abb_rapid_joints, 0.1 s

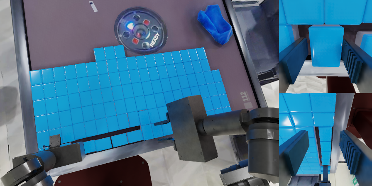R joints 148 -84 54 94 61 -119 -31, 357 -204 124, -1 31 -95, -100 -3 0, 41. L joints -118 -109 149 -85 -17 114 -69, 347 93 28, -1 1 -100, 4 -100 -1, 43. Camera 386 -45 653, 18 -21 -96, -18 -97 18
T_ROB_R: MoveAbsJ [148.2,-83.6,54.2,93.8,61.2,-118.6,-30.6], vmax, fine, tool0;
T_ROB_R: g_MoveTo 40.9;
T_ROB_L: MoveAbsJ [-118.5,-108.6,148.8,-84.6,-17.0,114.4,-68.8], vmax, fine, tool0;
T_ROB_L: g_MoveTo 42.7;

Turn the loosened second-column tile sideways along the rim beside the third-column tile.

T_ROB_R: g_MoveTo 40.6;
T_ROB_L: MoveAbsJ [-118.6,-108.4,149.0,-84.5,-17.3,114.1,-68.9], vmax, fine, tool0;
T_ROB_L: g_MoveTo 0.0;
